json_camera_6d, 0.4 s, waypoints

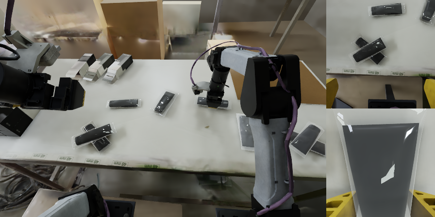R 231 -32 701, 6 64 77, 26 -75 61, 50. L -242 -21 340, 6 16 98, 100 3 -7, 94. Camera 551, -5 -63 -77
{"right": {"position": [0.231, -0.032, 0.701], "rotation": [-0.964, -0.165, 0.208, 0.259, -0.750, 0.609], "gripper": 0.050}, "left": {"position": [-0.242, -0.021, 0.340], "rotation": [0.041, -0.986, 0.162, 0.997, 0.031, -0.066], "gripper": 0.094}}

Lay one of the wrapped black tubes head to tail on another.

{"right": {"position": [0.233, -0.076, 0.636], "rotation": [-0.964, -0.167, 0.208, 0.261, -0.751, 0.607], "gripper": 0.044}, "left": {"position": [-0.242, -0.021, 0.340], "rotation": [0.041, -0.986, 0.162, 0.997, 0.031, -0.066], "gripper": 0.094}}
